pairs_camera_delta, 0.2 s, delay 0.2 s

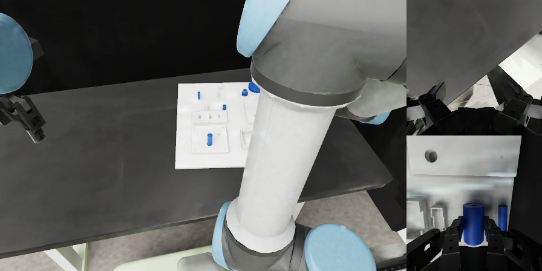R 238 -9 891, 0 66 75, 100 -4 4, 30. L -337 -13 546, 0 66 75, 87 37 -32, 85. Camera 703, 0 -66 -75

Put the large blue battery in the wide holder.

R: position x=-19 y=-27 z=-30 rotation rx=+0.1 ry=+0.2 rz=-0.2 grip=-30 | L: position x=+0 y=+0 z=+0
